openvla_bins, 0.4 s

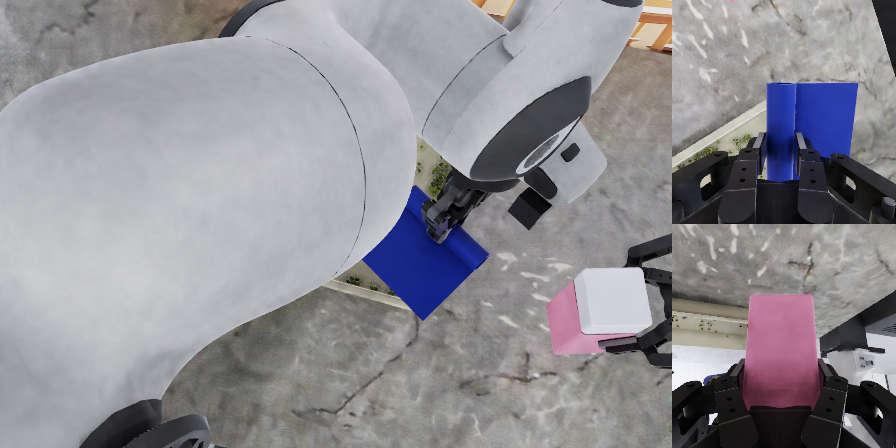R 283 92 727, -84 22 50, 3 93 -37, 56. L 122 -4 756, -18 51 84, -71 53 -47, 25. Camera 871, 0 -37 -93

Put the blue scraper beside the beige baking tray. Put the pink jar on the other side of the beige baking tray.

128 128 128 128 128 128 47 161 113 134 128 119 107 0
